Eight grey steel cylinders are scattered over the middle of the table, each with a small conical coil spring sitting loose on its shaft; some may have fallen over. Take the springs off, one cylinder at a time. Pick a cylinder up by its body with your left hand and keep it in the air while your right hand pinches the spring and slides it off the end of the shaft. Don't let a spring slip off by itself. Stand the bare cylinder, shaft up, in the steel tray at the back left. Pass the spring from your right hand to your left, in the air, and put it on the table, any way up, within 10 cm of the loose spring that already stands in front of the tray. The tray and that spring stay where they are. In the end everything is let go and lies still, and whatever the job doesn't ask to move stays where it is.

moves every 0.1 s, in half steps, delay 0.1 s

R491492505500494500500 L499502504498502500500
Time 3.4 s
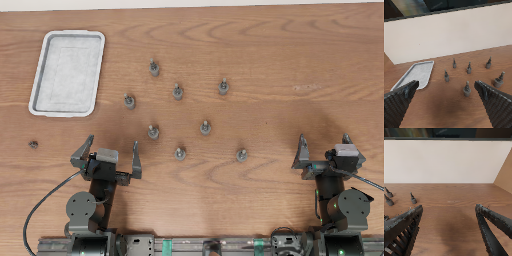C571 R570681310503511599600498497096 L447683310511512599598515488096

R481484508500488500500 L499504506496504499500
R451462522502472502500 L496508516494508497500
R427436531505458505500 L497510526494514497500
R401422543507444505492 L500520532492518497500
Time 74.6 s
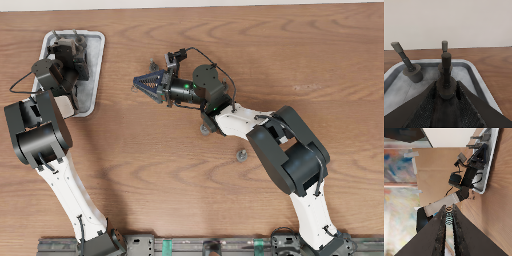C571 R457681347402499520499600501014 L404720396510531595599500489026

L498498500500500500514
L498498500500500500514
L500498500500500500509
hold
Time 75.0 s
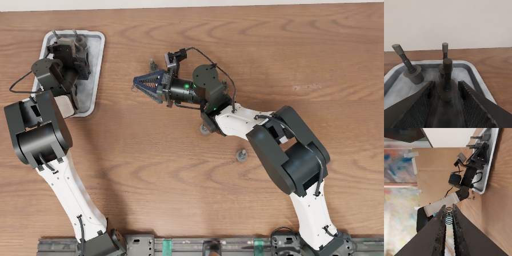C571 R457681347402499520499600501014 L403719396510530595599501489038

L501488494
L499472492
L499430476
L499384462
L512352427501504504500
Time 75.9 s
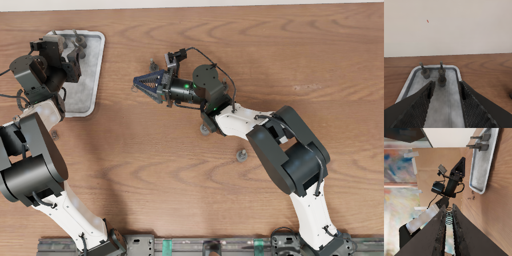C571 R457682347402499520499600501014 L407696379511537592599499489038

L561442349483516508500
R490498503 L568442352485518510500
R479498505 L574446354487518510500
R450496511 L590458373484518512495
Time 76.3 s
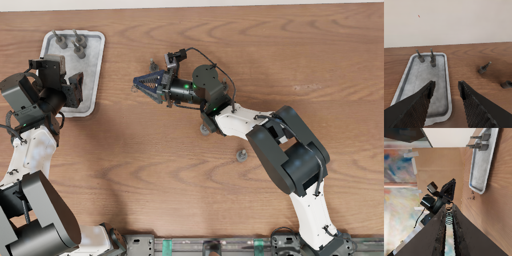C571 R457682347402499520499600501014 L417686354515549586599498484038

R425486518 L601468390483518510495
R420480522 L602490435485516510494
R429478521 L593508468487512508500
R453480522 L564526488487504506500
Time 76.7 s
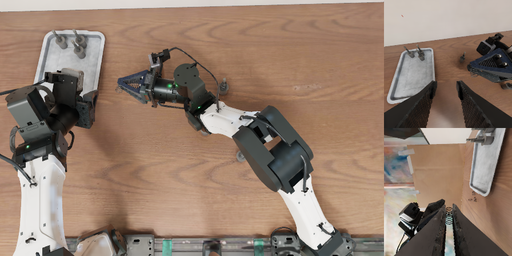C571 R445683348402500518500600500014 L433678340521556580597500474032

R471482520504504503500 L539530493488498502500
R486482516 L515526492490494501500
R492484513 L506524489492494499500
R495484509 L502522488492496499500
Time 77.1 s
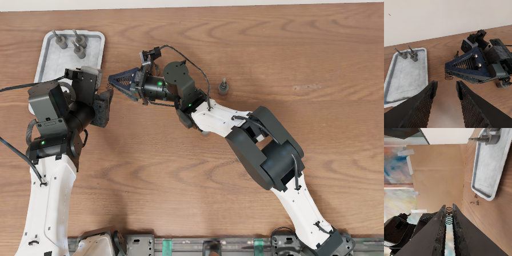C571 R441683349402499519499600501014 L440679341522559578596502472031

R495484507 L502520488494498499500
R495484507 L504520486494500499500
R495484507 L506520487494500499500
R495486505 L506518489
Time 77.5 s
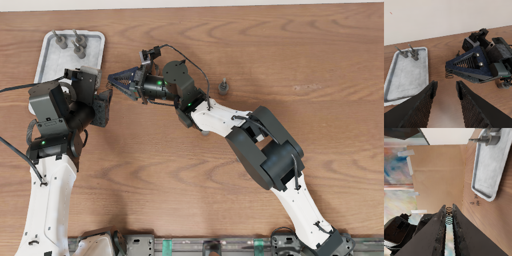C571 R440682350402499519499600501014 L439681340521560577596501473031

R497494504 L503512490
L501504494
L501502496
hold
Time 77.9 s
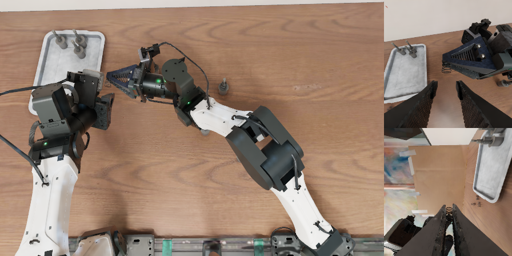C571 R440681350402498519499600501014 L440682339521561576596500474031

hold
hold
hold
hold
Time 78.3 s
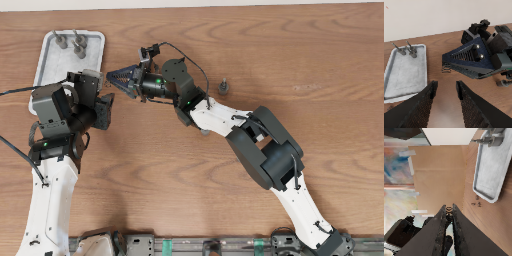C571 R440681350402498519499600502014 L440682339521561577596501474031

hold
L501500506
L502500512
L506500529
L508500545
L504496549
L500482548506498501500
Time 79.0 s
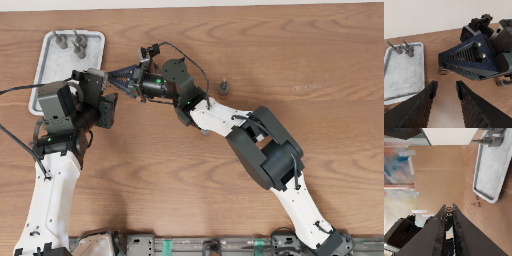C571 R440681350402498519499600502014 L442685342522564574596499473031

L497476536508498501500
L496476530506498501500
L497478524506498501500
L497480524506498501500
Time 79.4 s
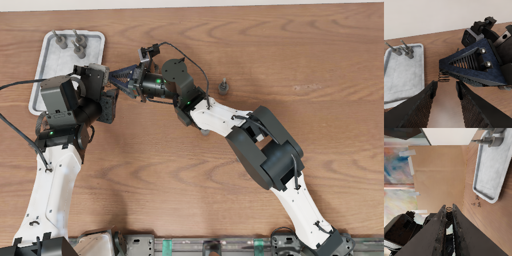C571 R440681350402498519499600502014 L442685344521563575596499473031

L497482522506500501495
L497482522506500501495
L498486518504500501490
L499490510504500501490
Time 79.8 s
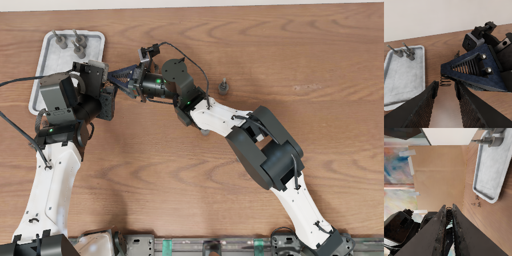C571 R440681350402498519499600502014 L441683345521562576596500474025

L499496504502500500490
L500498502502500500490
L500498502500500500491
L500498502500500500491
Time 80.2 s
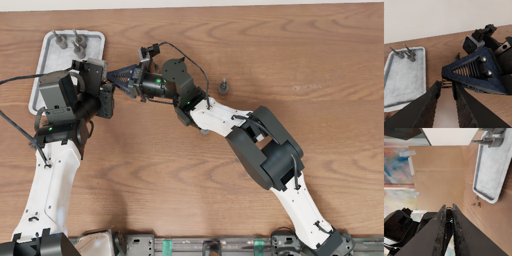C571 R440681351402498520499600502014 L441683346521561576596500474017

R500500498498500500517 L500498502500500500505
R500500498498500500517
R500500498498500500510
hold
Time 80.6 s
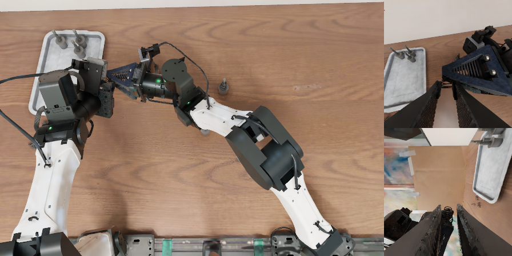C571 R440681351402499520499600502030 L441682347521561576596501474017

L492502483498498500500
L486504468
R515498496502500500500 L447514441496490501500
R529498494504500501500 L412526416492484501500
R566500491523498497500 L379546411488482500500
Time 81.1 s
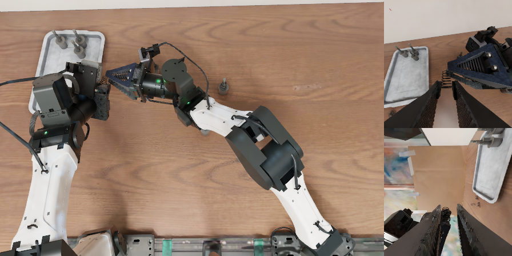C571 R440682350402499520499600501031 L436681343516561577598501479017

R596486489545494498500 L369554422488486500500
R614464495567492497500 L366558434488490500500
R613448497581490497500 L368566444486494498500
R600448489589486496500 L367564456488496498500
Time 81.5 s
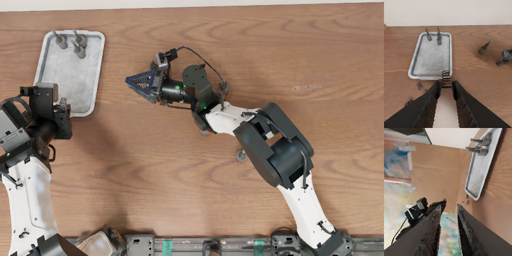C571 R454687350402499519502598518031 L409688331503567574600500496017

R589458482592484494500 L361546467494496501500
R583466481592484494500 L360542473496496503500
R583468483594484494500 L362548474494494503500
R581466485594484492500 L372560475494492501500
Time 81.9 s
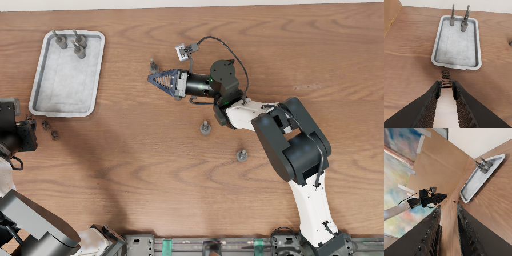C571 R467684351401495512503583555031 L383698326496572569600500506017

R579464484594484492500 L378568478494492501500
R577462482596484495500 L415580489496494501500
R575466482596484495500 L446588499498496502500
R571470481594484494500 L481584504
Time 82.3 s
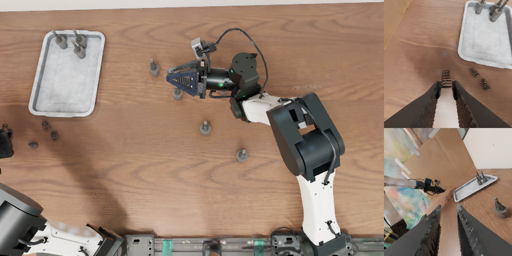C571 R479683352400496505502554584031 L363710324490574566599501513017

R569470483590484494500 L496580499497498496500
R557470481577486496500 L507562495495498495500
R549470482569488497500 L515554490495498493500
R535470482553490499500 L520542485495498491500
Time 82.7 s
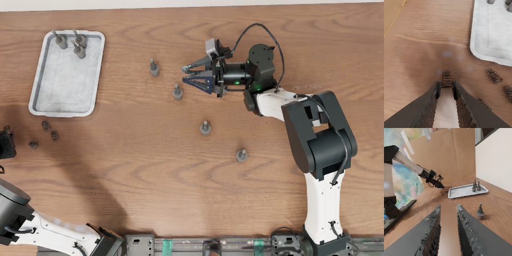C571 R488682352400500498498520598031 L358719327487573567599504514017

R526470485542492502500 L524536485493500489500
R520470487530494502500 L524530485495500489500
R515472490520496503500 L522528485495500491500
R515472492514498502500 L522526485495500491500
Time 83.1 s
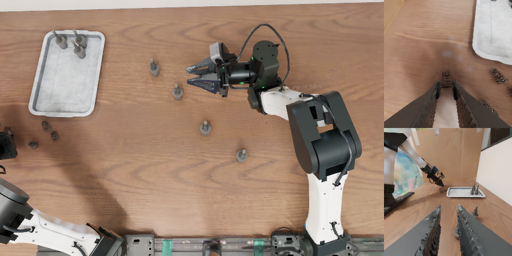C571 R490682350400501494494504600031 L358720327487573567599504515017

R515472494510500501500 L522526485495500491500
R515472494510500501500 L518522488497500492500
R513478496506500501500 L513516492497500494500
R507490495 L509508495
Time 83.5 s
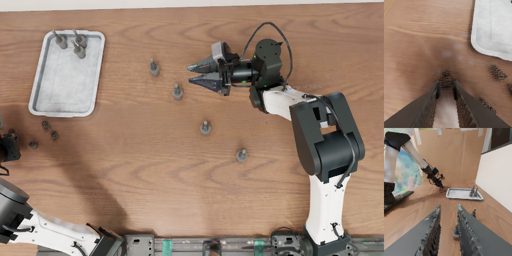C571 R491679350400500494494499600031 L360723325488575565599502515017

R503504496 L504502497
R500506498
hold
hold
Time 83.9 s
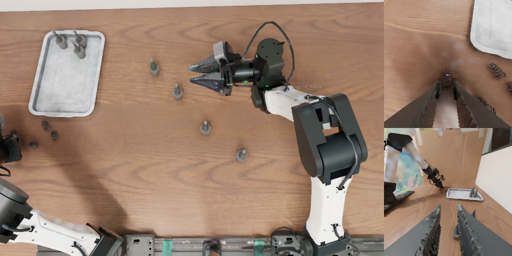C571 R492678350400500494494499600031 L361724325489576565599501515017

hold
L500498500502500500514
L500498502502500500514
L502498502502500500508
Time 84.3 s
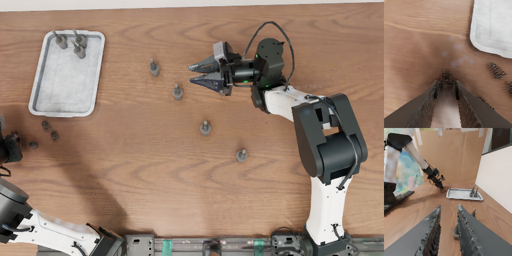C571 R492678350400500494494499600031 L361724325490576564599500515030

L499496504
L500480502
L498464502
L508422503508506503500
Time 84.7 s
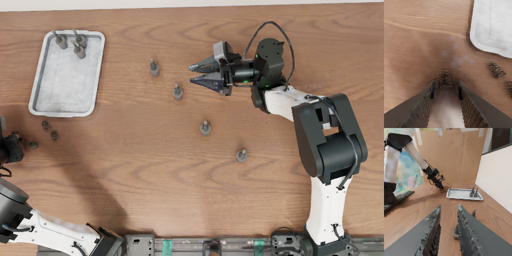C571 R492678350400500494494499600031 L362725324491576564599499515030

L509376507513508506500
L551366511523512511500
L591378512530516516500
L637418500527516510500
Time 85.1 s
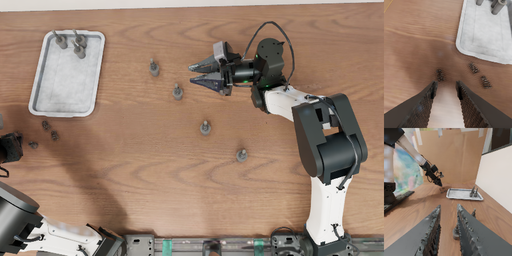C571 R492678350400500494494499600031 L370710322493572568599499512030

L660452499522518501500
L662464497523514497500
L658466497522512499500
L658470495521510497500
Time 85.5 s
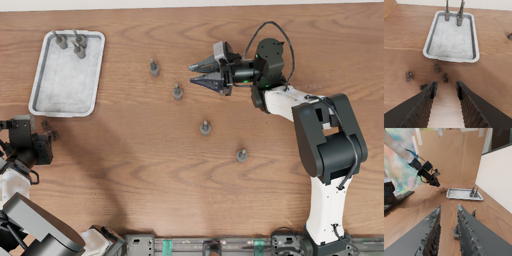C571 R492678350400500494494499600031 L395706322499566575600499502030

L654474492519508496500
L647480489517504496500
L639484488517500496500
L620488490515496496505
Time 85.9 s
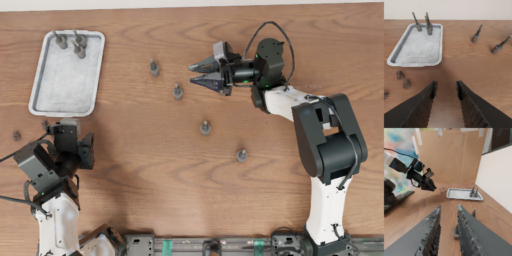C571 R492678350400500494494499600031 L426702320510556582599498489030

L604492492513490496505
L588494494510486497505
L575494496510482497500
L567494499512480498500
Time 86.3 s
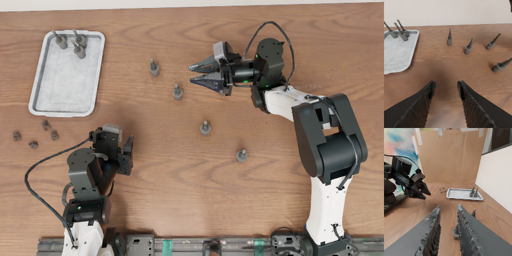C571 R492678350400500494494499600031 L451702318520551584598497479036

L564496501512480498500
L570500501512480498506
L574506502512480500506
L576512504514480500505
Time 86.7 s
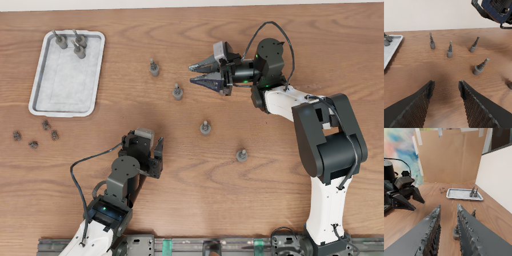C571 R492678350400500494494499600031 L470702316526545586596496473041

L574514508514480500500
L571516513516480502500
L574508520518482498500
L571504530521486497500
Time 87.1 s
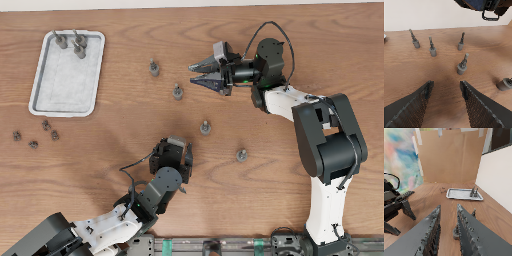C571 R492678350400500494494499600031 L487708315527541587596498471044

L563512531519488496500
L542520532516490500500
L528522530514492502500
L513512524510492501500
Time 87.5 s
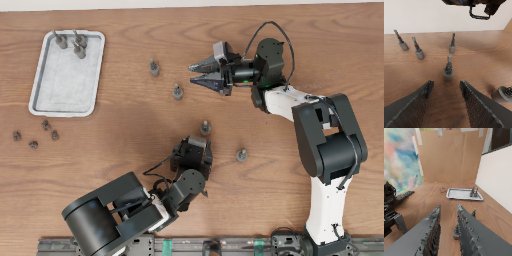C571 R492678350400500494494499600031 L498713318527534590596497472044

L508504519508494503500
L506490517510494501500
L504486517510494501500
L502486514508494501500
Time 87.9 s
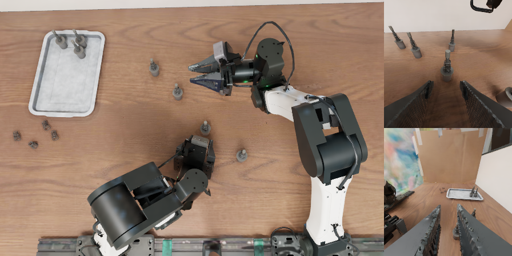C571 R492678350400500494494499600031 L500716319527534590596498472044

L502484514508494501500
L502484512508494501500
L502484512508494501500
L501488510506494501500
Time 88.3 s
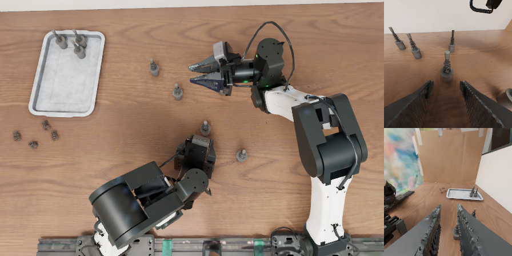C571 R492678350400500494494499600031 L500716320526533591596499473044

L499492506
L499496504
hold
hold
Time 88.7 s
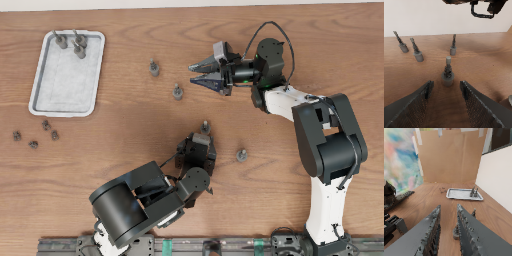C571 R492678350400500494494499600031 L500714321524530592597500475044

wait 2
L502506502
L503510506
L506520519
L510526530
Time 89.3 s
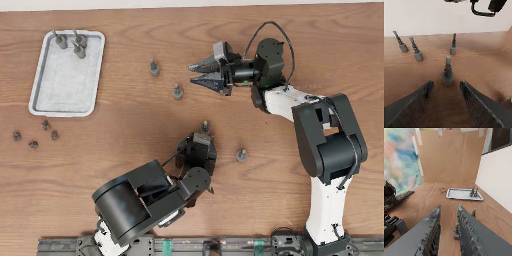C571 R492678350400500494494499600031 L500715322523530592597500475044

L511530536
L511532536
L511524526
L508516517
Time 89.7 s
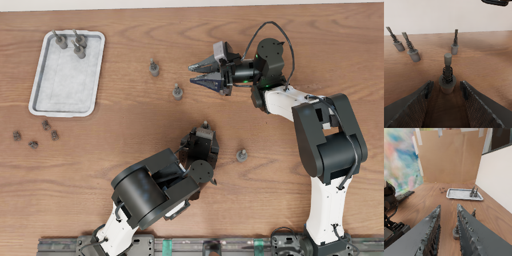C571 R492678350400500494494499600031 L502720327522530593597500477044

L505508509
L503504506
L501502504
L502504502
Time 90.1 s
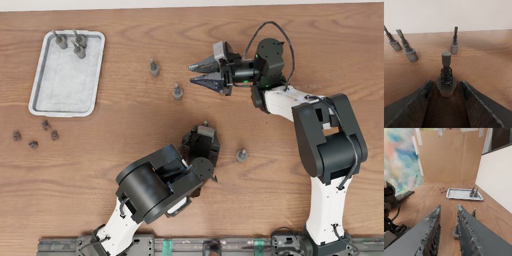C571 R492678350400500494494499600031 L502721329522530593597501476044

L502504502498504498491
L501502504498504498491
L502502502500502498482
L502500500500502500482
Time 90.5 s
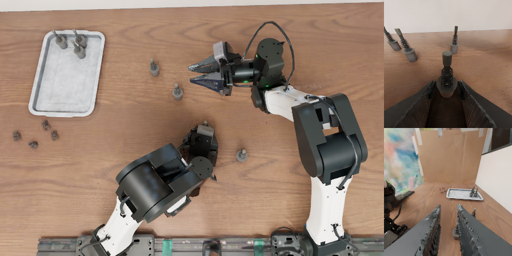C571 R492678350400500494494499600031 L502721329523530592597500476032

L500502498500502500482
L500502500500502500483
L500490500498502500491
L500476498498502500491
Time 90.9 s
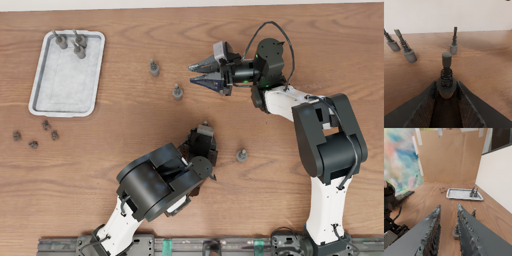C571 R492678350400500494494499600031 L502721329524530592597500475026

L500438500500504500491
L500402500502508498490
L476374511507516493490
L451368522510524489490
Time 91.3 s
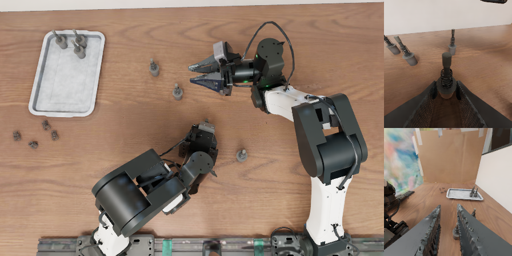C571 R492678350400500494494499600031 L502715329526535590596502471026

L430402523507532495490
L435430518506540499490
L446450511506546501490
L451458506506550503490
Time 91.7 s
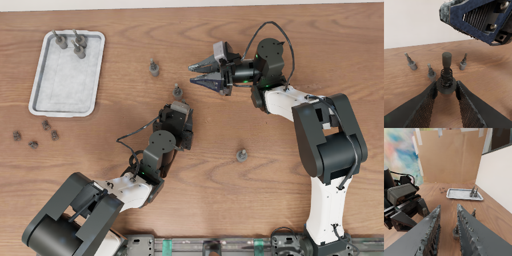C571 R492678350400500494494499600031 L487700337534532589594499465026

R488500500 L453460506506552501490
R476502499500496500500 L455452508508554499490
R447502501 L461438519512558498490
R415500499502494500500 L462422529519560496490
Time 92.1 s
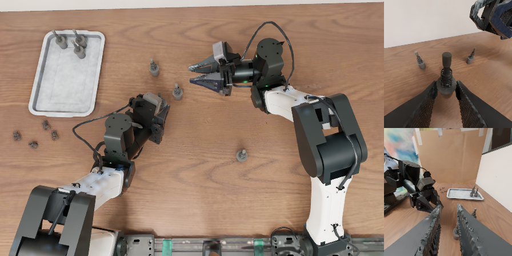C571 R491678349400501493493500600031 L472700340547538580587497450026

R405504501 L479424534521558497490
R412516506 L492440531516556498490
R440520514 L515458522514548500490
R457518518498506502500 L526460520516536498490
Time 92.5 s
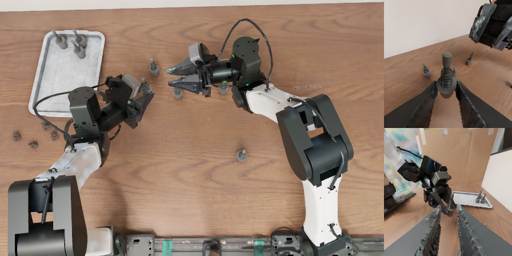C571 R476676346401500487487498599031 L464693348565536567572496431026

R475516519500506502500 L527468508514524498490
R483516518498506500500 L518476500510516499490
R488514515 L514480498506510499490
R488512513 L512480502506508499490
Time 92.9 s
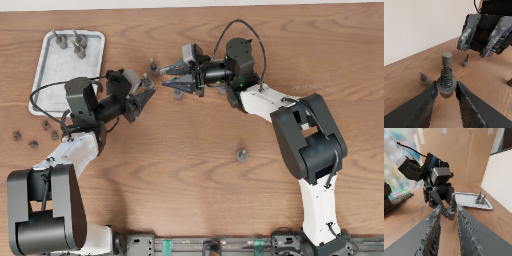C571 R475677347401500489489498599031 L466691349570533563567499426026

R489512511 L510480503506506499490
R489512511 L510480503506506499490
R491512509 L508484501504504499490
R495512507 L506490501
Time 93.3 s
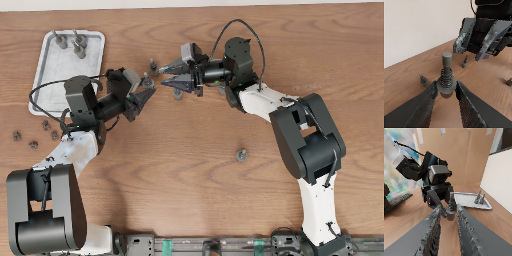C571 R474678348401500490490498599031 L467690349572531562565500424026

R497506504 L504492501
L502494500
L500494500
L500496500
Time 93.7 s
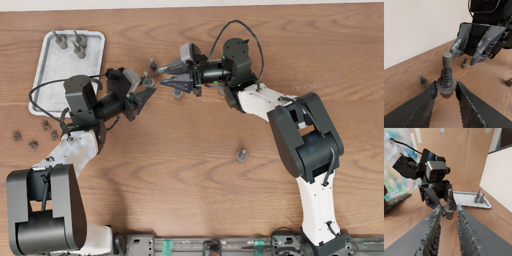C571 R473679349400500491491498600031 L467689349572531562565500424026

L500496500
L500496500
L500496500
L500496500
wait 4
R492502499
R482502500
R462504499
R450506499
R456506500
R467504502
